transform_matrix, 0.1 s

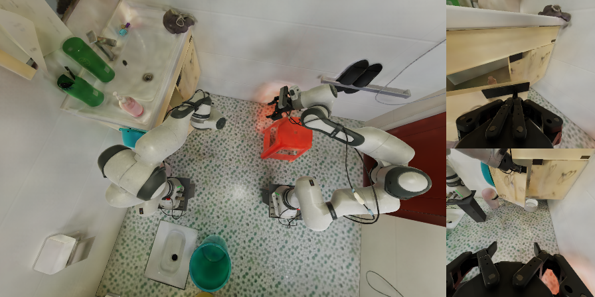R 533 -228 705, 9 65 -76, 99 -13 0, 89. L 588 244 691, 66 56 -51, 64 -76 0, 0. Camera 72 -1 1550, 23 5 -97, 7 -100 -3
right matrix: 0.096 0.991 0.088 0.533 0.751 -0.130 0.647 -0.228 0.653 0.005 -0.757 0.705; gripper: 0.089
left matrix: 0.390 0.644 0.658 0.588 0.327 -0.765 0.555 0.244 0.861 -0.001 -0.509 0.691; gripper: 0.000

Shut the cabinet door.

right matrix: 0.095 0.992 0.089 0.533 0.751 -0.130 0.647 -0.228 0.653 0.005 -0.757 0.706
left matrix: 0.351 0.685 0.639 0.611 0.330 -0.729 0.601 0.270 0.877 0.000 -0.481 0.688
